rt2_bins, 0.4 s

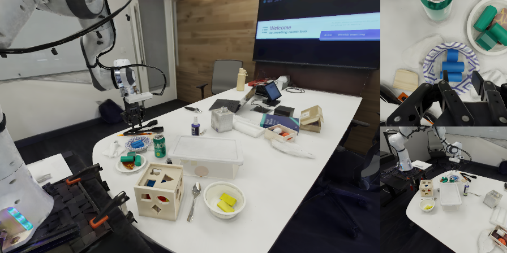R 523 328 151, 0 -16 -99, -100 0 0, 43. Camera 81 -513 586, 64 63 -44, 69 -72 -2

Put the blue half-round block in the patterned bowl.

1 128 128 128 128 128 128 132
